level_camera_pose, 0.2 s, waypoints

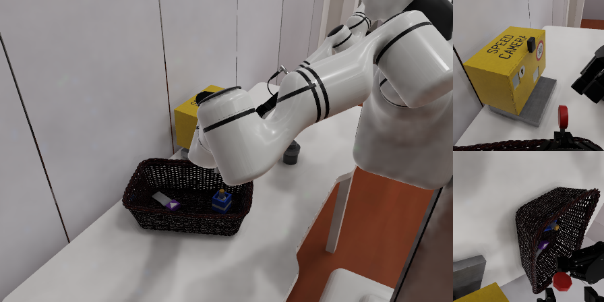R 47 544 861, -75 55 -36, -9 -63 -77, 43. L 2 592 818, 9 65 75, 98 7 -18, 5. Camera 731, 0 58 81, 100 0 0
R512636465425555464491437423043 L501648454509565575598507482005

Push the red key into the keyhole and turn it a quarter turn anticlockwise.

R511636465424555464489436424042 L501648454509565575598507482000
